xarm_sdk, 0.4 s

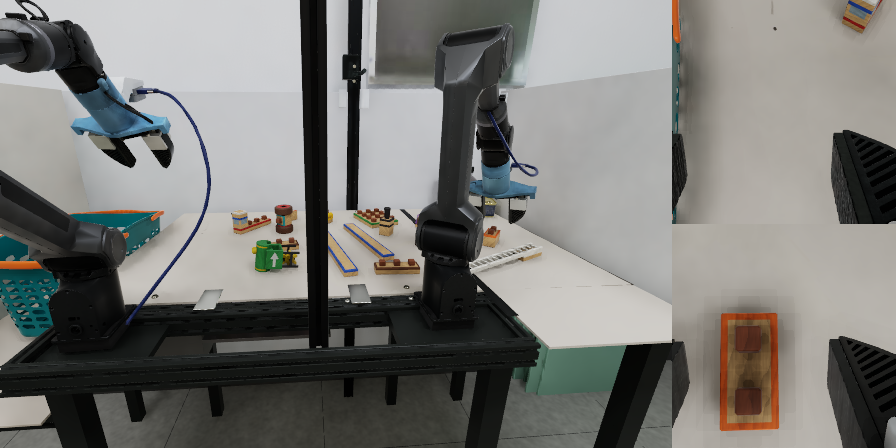R 282 -541 77, 40 -38 -84, -65 -76 4, 58. L 218 272 235, 66 -7 -75, -9 -100 1, 59. Camera -494 -54 318, 95 -8 -31, -9 -100 0
right.set_servo_cartesian([282.4, -541.4, 77.3, 177.5, -33.0, -38.9])
right.set_gripper_position(515)
left.set_servo_cartesian([218.1, 271.7, 234.7, 179.3, -41.6, -4.9])
left.set_gripper_position(527)

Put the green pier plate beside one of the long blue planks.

right.set_servo_cartesian([286.1, -538.4, 65.6, 180.0, -17.1, -40.0])
right.set_gripper_position(530)
left.set_servo_cartesian([218.3, 271.5, 234.6, 179.3, -41.7, -5.0])
left.set_gripper_position(536)
